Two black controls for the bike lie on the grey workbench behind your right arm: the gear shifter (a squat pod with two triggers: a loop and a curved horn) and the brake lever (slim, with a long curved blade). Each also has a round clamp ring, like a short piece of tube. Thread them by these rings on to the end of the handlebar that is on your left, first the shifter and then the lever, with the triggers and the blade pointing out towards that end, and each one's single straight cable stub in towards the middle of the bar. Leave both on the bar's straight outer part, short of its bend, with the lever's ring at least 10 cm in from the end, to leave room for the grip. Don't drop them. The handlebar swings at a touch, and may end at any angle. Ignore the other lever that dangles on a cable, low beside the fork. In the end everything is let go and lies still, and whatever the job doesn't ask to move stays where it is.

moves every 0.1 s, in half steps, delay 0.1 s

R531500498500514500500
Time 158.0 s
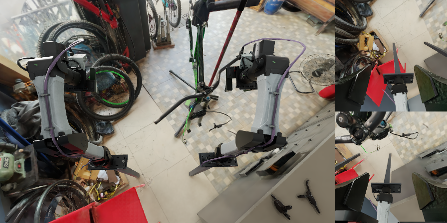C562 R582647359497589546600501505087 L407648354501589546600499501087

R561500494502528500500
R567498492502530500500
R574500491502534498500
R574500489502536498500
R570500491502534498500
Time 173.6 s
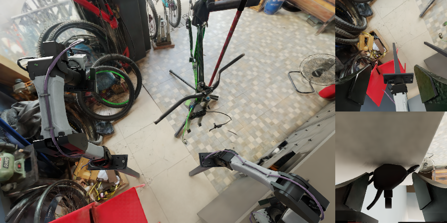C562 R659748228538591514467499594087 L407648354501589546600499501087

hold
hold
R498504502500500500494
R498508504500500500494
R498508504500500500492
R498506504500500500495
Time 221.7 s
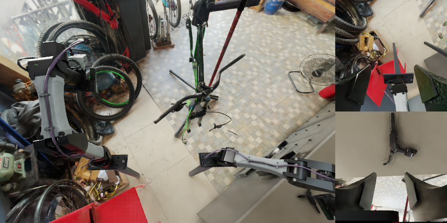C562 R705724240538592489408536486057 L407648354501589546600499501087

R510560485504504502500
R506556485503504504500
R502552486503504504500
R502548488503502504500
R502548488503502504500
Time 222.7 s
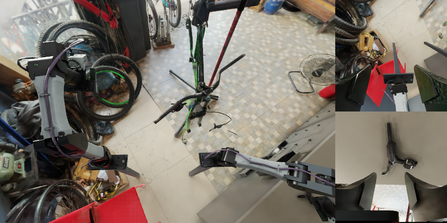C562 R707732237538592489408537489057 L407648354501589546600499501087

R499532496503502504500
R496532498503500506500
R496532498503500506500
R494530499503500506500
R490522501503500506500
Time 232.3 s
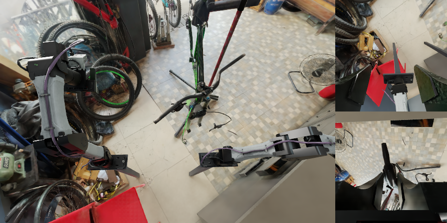C562 R698676293547588505423544454027 L407648354501589546600499501087

R452448544497490494490
R450450544497490494490
R448450548497488494490
R440442559497486492490
R450446548497488492490
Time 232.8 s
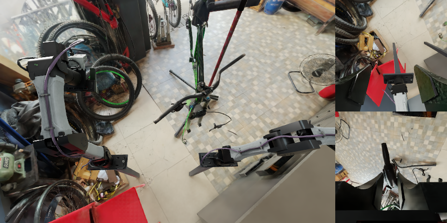C562 R691671304547588508428544446027 L407648354501589546600499501087

R446446548497488490490
R442448545497486492490
R433450554497484492490
R444454543499486492490
R440456543499486490490
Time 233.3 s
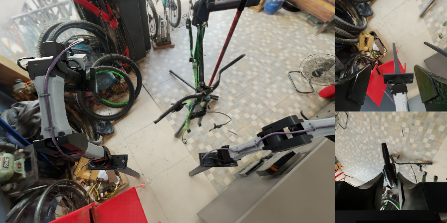C562 R682664317548587512436545438027 L407648354501589546600499501087

R438456541499486490490
R429456550499484490490
R442458541499486490490
R439460539499486490490
R435462536499486490490
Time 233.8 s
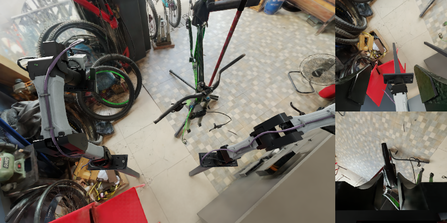C562 R672659326549585517444546431027 L407648354501589546600499501087

R424464543499482492490
R437466534501486492490
R435466532501484490490
R432470530499484490490
R421470536499480490490
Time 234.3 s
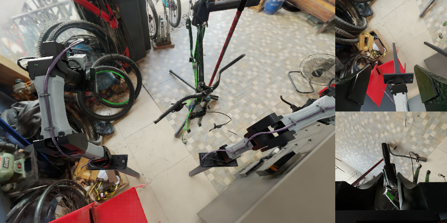C562 R661656335549585522454546425027 L407648354501589546600499501087

R436470530501484490490
R436470524502484488490
R432474524502484488490
R422476528502480488490
R434474524503482490490
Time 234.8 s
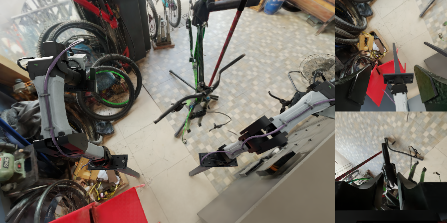C562 R648653344547583529467547418027 L407648354501589546600499501087

R435474518503482488490
R431478518502482488490
R423482522502478488490
R435478520503482488490
R446482509505486491490
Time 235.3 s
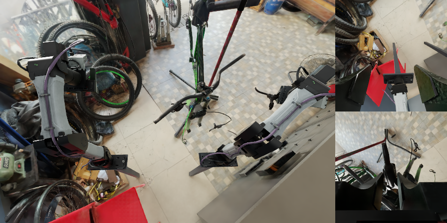C562 R634650351545581537482549414027 L407648354501589546600499501087

R455486502503488490490
R455488502503488490490
R459486503503490490490
R468486500505492491490
R474486499505494491490
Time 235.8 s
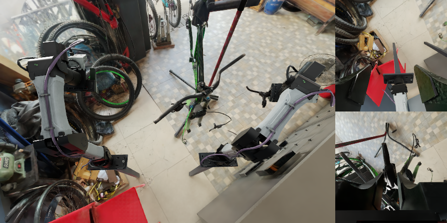C562 R627649354543580541491549413027 L407648354501589546600499501087

R478488497505496493490
R480486499505496493490
R480488497505496493490
R480488497505496493490
R485488494505498493490
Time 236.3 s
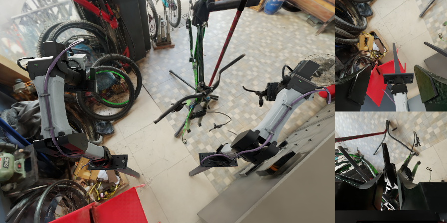C562 R623650355542580542495549413027 L407648354501589546600499501087

R489486493505500493490
R493488491505500493490
R495488491505500493490
R495488491505500493490
R495488491507502493490
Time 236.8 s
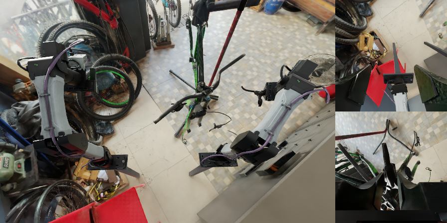C562 R622649354542580543496549413027 L407648354501589546600499501087

R497488494507502495490
R502488500505502495490
R507492507
R507498509
R507498509
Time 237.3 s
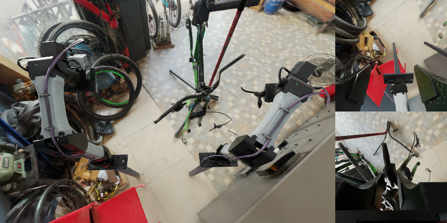C562 R621648353545578544497550413027 L407648354501589546600499501087

R505498507
R503500504
R501502504
R502502502
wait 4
R471500508502490498490
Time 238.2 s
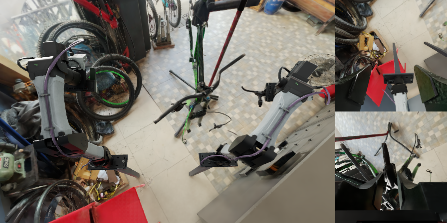C562 R622648354545578544497551414027 L407648354501589546600499501087

R441498517502478496490
R417498520503470494490
R437492506505478495490
R439488500507480491490
R434488500507476489490
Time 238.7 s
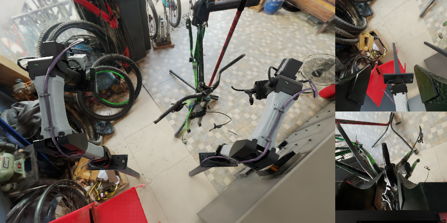C562 R610649358539577551511551415027 L407648354501589546600499501087

R421494504507472489490
R415494503507468489490
R419494500509468489490
R428494499509472489490
R426494499511470489490
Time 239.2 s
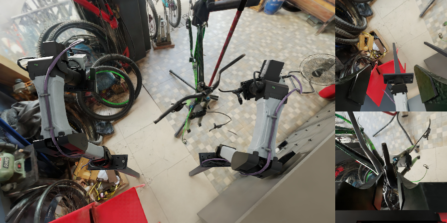C562 R591649361529574561533552421027 L407648354501589546600499501087

R424494498511470489490
R432496497511472489490
R432496497513472490490
R430496495515470490490
R434496496515472490490
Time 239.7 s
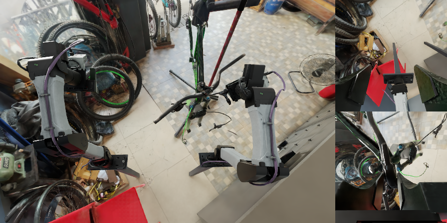C562 R574651361517570570552554433027 L407648354501589546600499501087

R432494495517472492490
R430494495519472492490
R434494496519472492490
R432494493519472492490
R430492493521472495490
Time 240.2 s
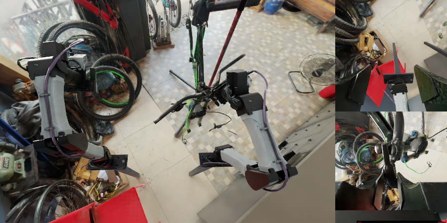C562 R558653360503565576567556450027 L407648354501589546600499501087

R430492493521472495490
R431492491523474497490
R429490491525474497490
R427490489526474499490
R425488487526474501490
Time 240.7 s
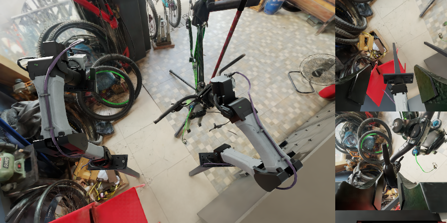C562 R540655356486559580577557471027 L407648354501589546600499501087

R427488487526476503490
R425486487528476505490
R448482493524484505490
R449482492523486507490
R443480487525486509490
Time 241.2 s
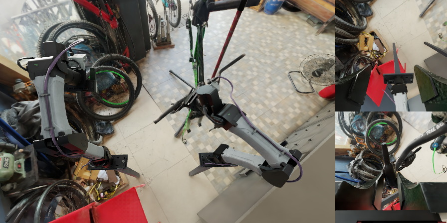C562 R525657352472551581579560489027 L407648354501589546600499501087

R428488477525482509490
R447486485519488508490
R449484488519492510490
R441486487521492513490
R429498475519488510490
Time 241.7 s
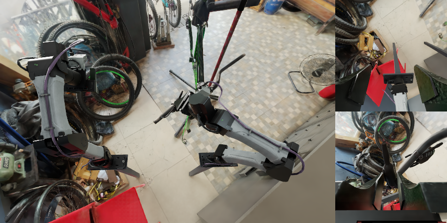C562 R510659345458542581577563507027 L407648354501589546600499501087

R446498483515492510490
R447494485515494512490
R444492483516494516490
R429498471518490518490
R444496479514494516490
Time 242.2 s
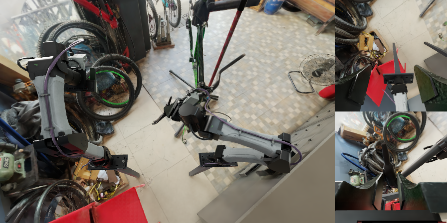C562 R497663338448536578573565519027 L407648354501589546600499501087

R446494481514496518490
R442490481515498522490
R431498471515494524490
R448498479512496520490
R449500486511496526490
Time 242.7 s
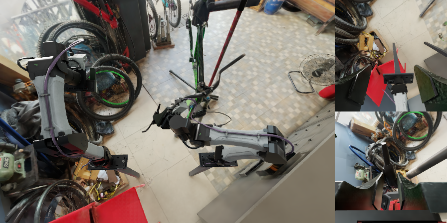C562 R486667331441529576568568527027 L407648354501589546600499501087

R447500485514496532490
R438510478514494534490
R454502482511496528490
R466492498512496532490
R474484511512498536490
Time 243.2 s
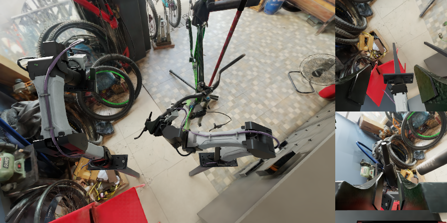C562 R477674327435519574559574532027 L407648354501589546600499501087

R478496513512498534490
R483494506509496523490
R493482511509494523490
R496472516509494523490
R500484516508492519490
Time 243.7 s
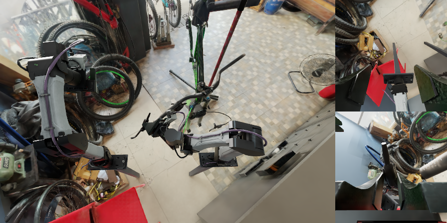C562 R475678330434508575549580534027 L407648354501589546600499501087

R498496512506490513490
R497498506506490513490
R497496506506490513490
R497496506506488513490
R498490504507490511490
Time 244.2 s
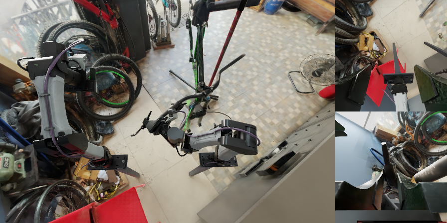C562 R475681332432505573545582536027 L407648354501589546600499501087

R498484500507492509490
R497482496505492507490
R497486496505492505490
R499490496506492503490
R499488496505494505490
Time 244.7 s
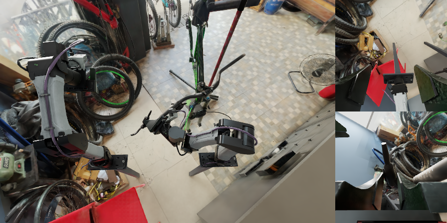C562 R475680332431503572542583537027 L407648354501589546600499501087

R500492498504496502490
R500494498
hold
hold
hold
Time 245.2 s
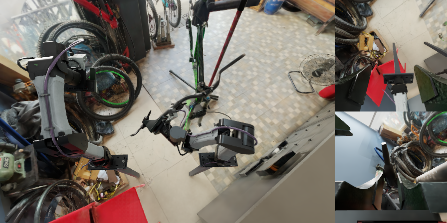C562 R474679332430501571541582539027 L407648354501589546600499501087

hold
R505498509500506500490
R510498515500510500490
R516498520500514500490
R517498524500518502490
R523500529500522502490
R524498531500526502490
R523502527498522500490
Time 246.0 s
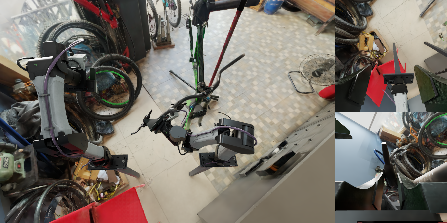C562 R476678334434500575542583537027 L407648354501589546600499501087

R519502523498520500490
R516502518498516500490
R514502516500514500490
R512498514500512500490
R511494511502510502490
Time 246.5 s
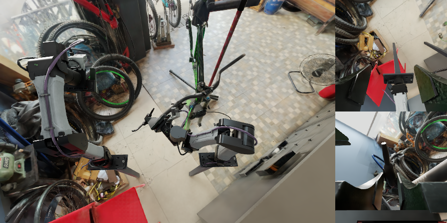C562 R478678336437500578544583535027 L407648354501589546600499501087

R509492511502510502490
R509490511502510502490
R509490511504510502490
R509488511504510502490
R511484511503510504490
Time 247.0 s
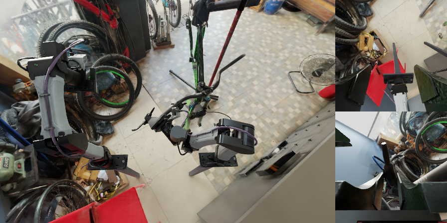C562 R478677336438498578544582537027 L407648354501589546600499501087

R511482511503510506490
R509482511503510506490
R509482511503510506490
R509482511501510506490
R509482511501510508490
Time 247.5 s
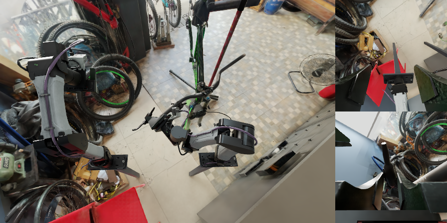C562 R478677336438498579544582537027 L407648354501589546600499501087

R507482511501510508490
R507482511501510508490
R505484509501508508490
R503484504501504506490
R500486502501502506490
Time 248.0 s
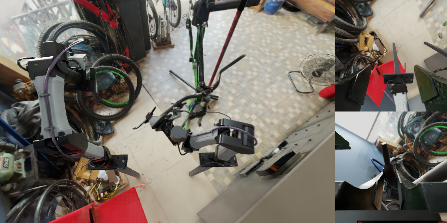C562 R479677338441497581545582536027 L407648354501589546600499501087

R498486500501500506490
R498486500
R498486500
R498486500
R498486500
R498488500
R498488500
R498488500
R498488500
R498488500
R500488502499500508490
R501486504495502511490
R507486507490502517490
R511486509485502522490
R513486512483502526490
R515488510482502528490
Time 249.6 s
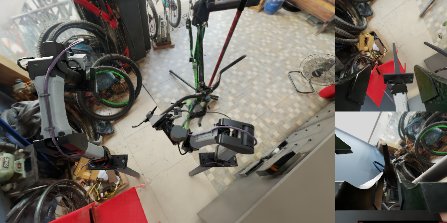C562 R480676339443497582540587530026 L407648354501589546600499501087

R517490508480502528490
R519490508480502528490
R521492511480502528490
R523494509480502528490
R525494511480500528490
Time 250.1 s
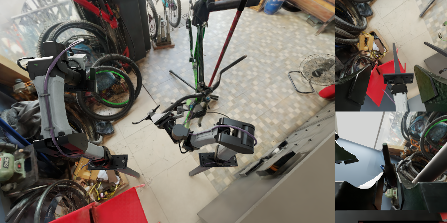C562 R483676342446498584529594521026 L407648354501589546600499501087

R527496511478500528490
R527500511479498524490
R525502507481494522490
R522504505484492518490
R518504502486492514490
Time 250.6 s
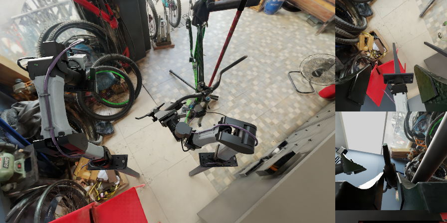C562 R488676346449498586515598512026 L407648354501589546600499501087

R514504500489490511490
R514506498489490507490
R516506498491492507490
R516506498491492505490
R511506495492492503490
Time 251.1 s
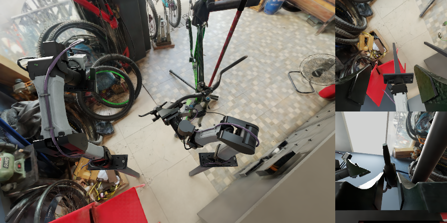C562 R491676348449498586510599509026 L407648354501589546600499501087

R507506493492492501490
R501506490494492501490
R501506490494492501490
R501506490494494499490
R501506490494494501490
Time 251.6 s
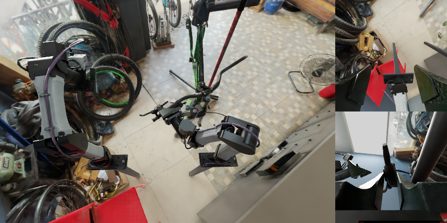C562 R491676348448498586509599508026 L407648354501589546600499501087

R501506492494494499490
R499508494494496499490
R499508496
R497506496
R497506496
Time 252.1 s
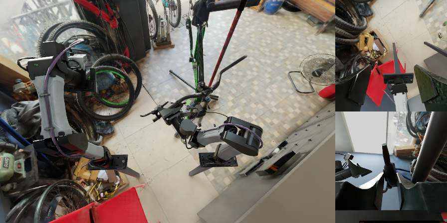C562 R492676348447499585508600506025 L407648354501589546600499501087

R497506496
R498506498
R498506500
R498506500
R498506500
R498506500
R500506500
R498506500
R500506500
R500506500
R500506500
R498504500
R499506504495498493490
R501506508491498491490
R500506514482498482490
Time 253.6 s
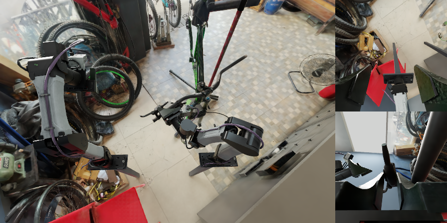C562 R492676347445501584509600504025 L407648354501589546600499501087

R501508524475500477490
R502512532468502470490
R504514535462502467490
R508518533458504464490
R512520532458506464490
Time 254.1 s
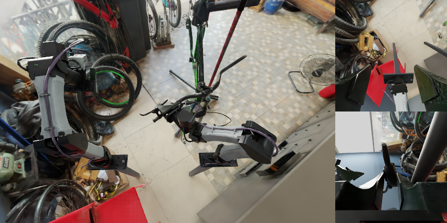C562 R492677352446525580524596486025 L407648354501589546600499501087

R517522528458508464490
R521524525458508462490
R523526523456508462490
R523530525457508460490
R523536525457508460490
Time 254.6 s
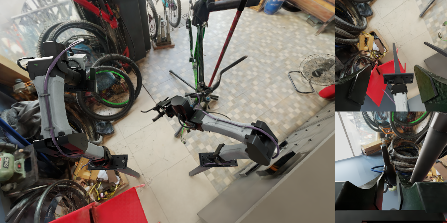C562 R493678356455554571541583463023 L407648354501589546600499501087

R528538522457508458490
R532540518457506458490
R534542514455506456490
R539546511453506454490
R542548505453504454490
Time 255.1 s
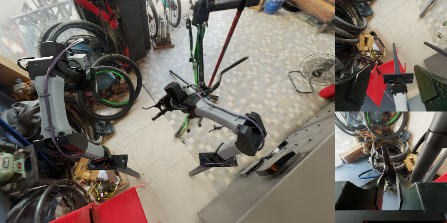C562 R495680362469576557552564443023 L407648354501589546600499501087

R546550500452504452490
R553554495450502449490
R558556491448502447490
R562558486448500447490
R567560478444500445490
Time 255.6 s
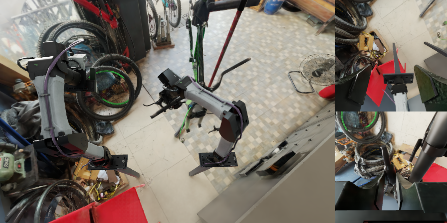C562 R496683367484591539558541430022 L407648354501589546600499501087

R572560471445498443490
R569558462452496450490
R572554457456494452490
R574550453457494454490
R572548459459492457490
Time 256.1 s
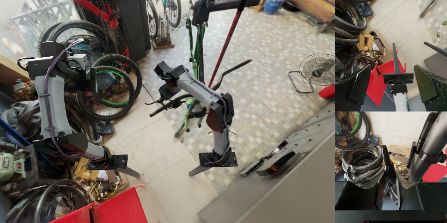C562 R498684370495596527560524424022 L407648354501589546600499501087

R574550459463492461490
R573546461466492463490
R570542458470490466490
R564542456470490466490
R560542455470490466490
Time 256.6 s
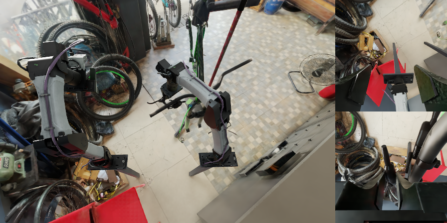C562 R500685372498597523560520422022 L407648354501589546600499501087

R558542453470490466490
R558542453470490466490
R556544455470490466490
R556544455470490466490
R556542453472492468490
